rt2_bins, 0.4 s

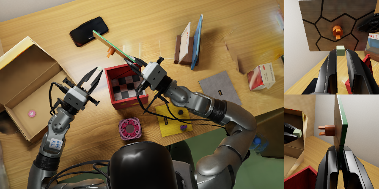R 337 9 224, 70 71 5, 70 -70 14, 4. L 318 100 215, 71 -70 9, -66 -70 -28, 9. Camera 97 10 942, 19 -3 -98, -15 -99 0

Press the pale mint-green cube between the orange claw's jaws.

0 128 128 128 128 128 128 255 131 125 130 125 126 129 255
